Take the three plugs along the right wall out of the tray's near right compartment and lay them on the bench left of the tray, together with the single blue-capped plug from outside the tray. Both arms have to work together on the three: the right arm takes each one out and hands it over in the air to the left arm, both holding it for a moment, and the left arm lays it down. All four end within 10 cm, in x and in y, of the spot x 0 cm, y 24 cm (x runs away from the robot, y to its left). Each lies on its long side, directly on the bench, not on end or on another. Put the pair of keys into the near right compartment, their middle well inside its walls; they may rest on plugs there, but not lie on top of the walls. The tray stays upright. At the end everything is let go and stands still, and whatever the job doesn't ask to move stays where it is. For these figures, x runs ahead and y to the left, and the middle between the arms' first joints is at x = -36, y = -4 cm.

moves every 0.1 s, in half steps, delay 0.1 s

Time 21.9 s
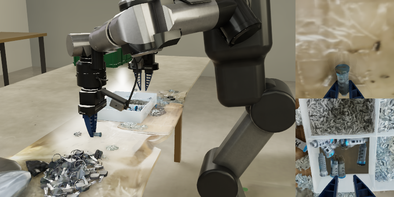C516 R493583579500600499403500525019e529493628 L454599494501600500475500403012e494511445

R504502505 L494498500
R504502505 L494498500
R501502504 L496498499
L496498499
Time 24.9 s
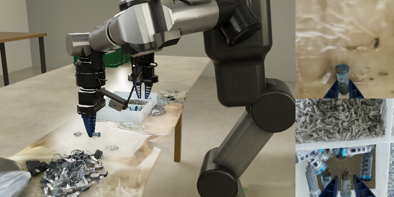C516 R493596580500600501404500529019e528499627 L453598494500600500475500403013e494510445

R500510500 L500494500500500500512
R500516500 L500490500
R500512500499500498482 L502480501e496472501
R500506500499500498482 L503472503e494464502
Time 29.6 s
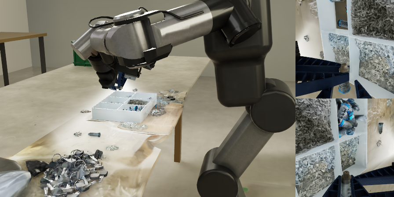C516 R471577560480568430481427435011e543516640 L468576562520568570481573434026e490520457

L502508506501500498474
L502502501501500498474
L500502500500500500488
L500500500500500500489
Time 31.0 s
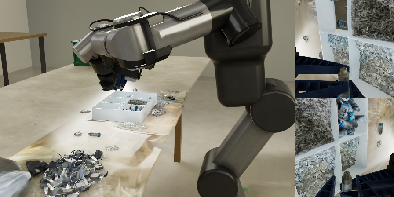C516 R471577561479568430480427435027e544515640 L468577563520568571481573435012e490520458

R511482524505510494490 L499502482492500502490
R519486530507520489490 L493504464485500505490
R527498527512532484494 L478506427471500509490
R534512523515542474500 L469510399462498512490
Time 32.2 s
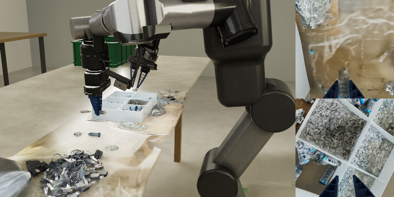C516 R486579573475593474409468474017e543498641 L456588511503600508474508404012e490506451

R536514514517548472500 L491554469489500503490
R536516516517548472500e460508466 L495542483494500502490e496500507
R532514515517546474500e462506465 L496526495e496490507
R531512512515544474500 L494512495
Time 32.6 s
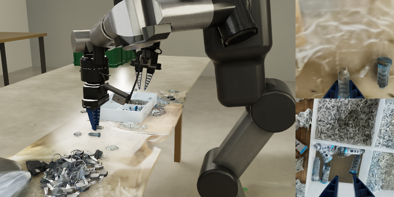C516 R494582576490599493401491513017e535498635 L455598505501600500474500403012e489507453

R522510510511532480500 L494502500
R516508510509520487500 L496500499
R511506507505510494500e490482488 L496500499
R505504503e496482495 L496500499
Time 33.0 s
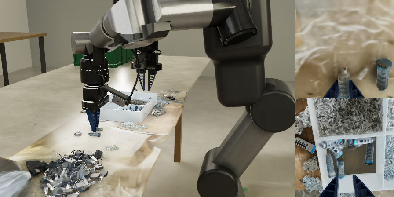C516 R497583577499600499404500529017e531498631 L455599505501600500474500403012e489507453

R502500508
R504500505
R504502505
R504502505
R504502505
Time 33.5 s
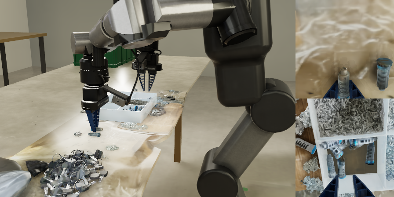C516 R497583578499600499404499529017e531496630 L455599505501600500474500403012e489507453

hold
hold
hold
hold
R504512499500500494500 L500500500500500500515
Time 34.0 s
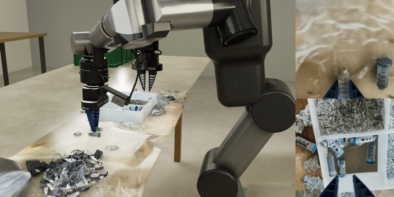C516 R497584578500600500404500529017e530497630 L454599505500600500475500403012e489507453

R508522500498500488500 L500500500500500500515
R508538498497500489500 L500496500500500500512
R506548498498500492500e490512488 L501490502
R503546497e490508488 L501480502
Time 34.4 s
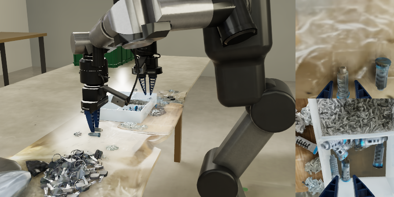C516 R499591578507600498405507529017e529499629 L454598504500600500475500403026e489506453

R498536501 L501470504e498472501
R498524499 L502464512e498468501
R499516498 L501464516504500501500
R496506499502500508500 L506462525508500498500
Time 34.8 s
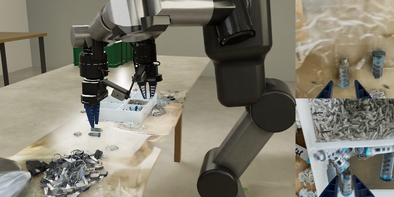C516 R499595578507600499405507529017e528501628 L454593505500600501475501403026e489502453

R494502500505500515500 L506460534510500497500
R494500500501498510500 L506458542512502498500
R494500500 L508458541513502496500
R498500499e497488497 L508456541513500496500
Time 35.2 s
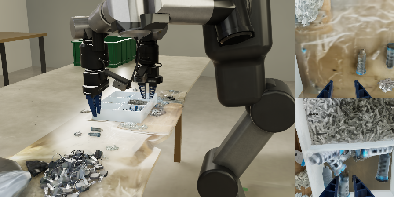C516 R498596578501600500404501529017e529500628 L456585513503600509475509404026e489499453

R503500497e497488497 L506456540512500498500e499474504
R502500499 L508462541514500498500e499478504
R501504498 L509470543515500495500
R499510498 L511480549521502494500
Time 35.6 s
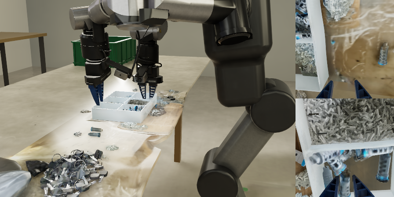C516 R498596578501600500404501529017e529499628 L458578521506598518476519405026e489497453

R499514498 L511484557525502494500
R501510498500500500484 L514490554525500492500
R503506497499500498484 L512490555527500492500
R501502498500500500490 L512492555527500492500
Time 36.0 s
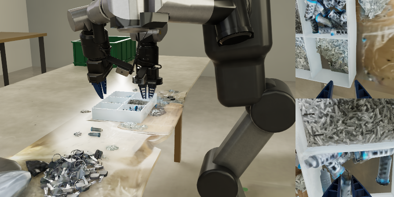C516 R497598578500600500404500529011e528500628 L459575531510594534476535410026e489499453

R501502498500500500490 L514492554525500492500
R499496498500498500490 L515490556527502492500
R496490499 L515490556527502494500
R488466502 L514492554527500492500
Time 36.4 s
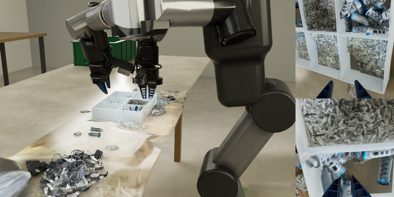C516 R498597578501600500404501528011e529499628 L462573543514584553477555419026e489504452

R482444501 L514492554527500492500
R474436495497488509490 L512492553525500492500
R472438490492476515490 L513490550523502493500
R470458484488464522490 L512492538517500495500e504538505
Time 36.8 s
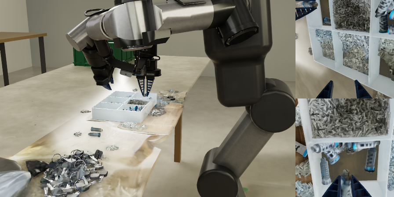C516 R495588578498600499402499522011e530495629 L464572552518574565479568429026e490509453

R465476479485454527490 L508494525513500496500e503532503
R468486478485452527490 L506496513507500496500
R468488478483452528490 L502496506
R468488478483452528490 L501496504
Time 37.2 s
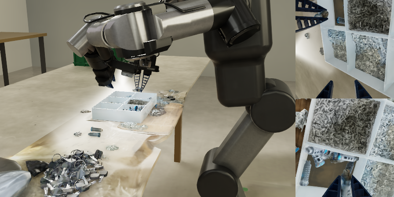C516 R488583573481596482404478484011e536494636 L465571556520568570481573434026e490514453

R469490480485452527490e535528531 L501496504
R468488478485452527490e533532527 L503496503
R468490478483454526490 L501496504
R466490483483454526490
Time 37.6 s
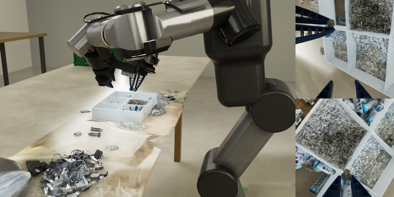C516 R482581568473590465420459457011e542498641 L465571557520568570481573434026e490514454

R464490484483454528490
R464488484483456528490
R464488484485456526490
R465490481484456524490
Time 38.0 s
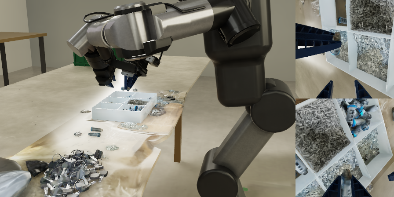C516 R476579564473578443455437436011e545506642 L465571557520568570481573435026e490514454

R467490481484456524490e493570483
R475492487487470519490e493558483
R480494489491484511490
R490496495495492506490
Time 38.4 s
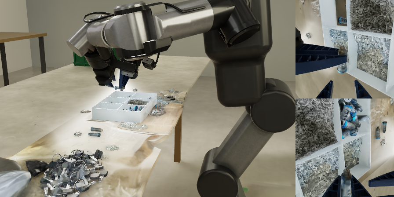C516 R471578561479569431481428434011e544515640 L465571557520568570481573435026e490514454

R493494498
R496496501
R496496499
R498496499
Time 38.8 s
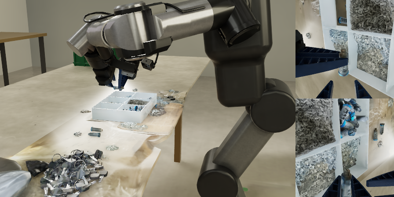C516 R471577560479568430481427434011e544516640 L465571557520568570481573435026e490514454

R498496499
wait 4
L504508507
L508514514
L513526523501502502500
L517532528
L515526521
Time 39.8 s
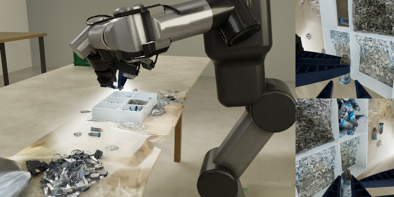C516 R470577560479568430481427434011e543516640 L467574561520568571481574435026e489516456

L508520512
L503512503498500501474
L502508499498500501474
L502502499500500500487
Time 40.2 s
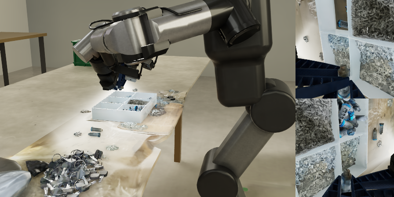C516 R471577560479568430481427434011e543516640 L468577563520568570480573435012e489517458

L502502501500500500489
L502502501500500500489
L502502499500500500489
L502500499
L502500499
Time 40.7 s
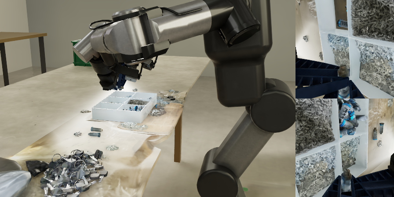C516 R470577561479568430481427434011e543516640 L468577563519568571481573435012e489517458

L502500499
L502500499
R500500500500500500517
R500500500500500500517
R501496504500500500513
R500494508
R503488516 L501504483494502502490
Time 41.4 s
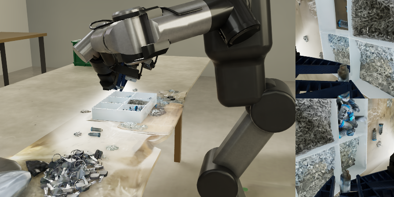C516 R471576560479568430481427435027e544515640 L468577563519568571481573435012e489516457

R504482522 L500504466490500501490
R511484528505502496500 L498506432480498504490
R520488532507504496500 L496508405471498509490
R533496534513506494500 L490508390468498512490
